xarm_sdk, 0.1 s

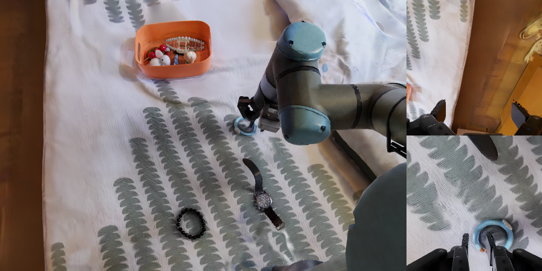R 427 -269 41, 5 8 -100, 59 80 10, 26. L 375 321 430, 48 1 -88, 1 100 2, 88. Camera 144 3 760, 39 -17 -91, -39 -92 0
right.set_servo_cartesian([427.5, -269.3, 40.8, 174.5, -0.2, 143.5])
right.set_gripper_position(250)
left.set_servo_cartesian([375.2, 320.9, 429.6, 179.0, 28.6, 178.7])
left.set_gripper_position(849)

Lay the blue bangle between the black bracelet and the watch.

right.set_servo_cartesian([425.8, -268.5, 37.1, 173.7, -0.4, 143.5])
right.set_gripper_position(252)
left.set_gripper_position(850)
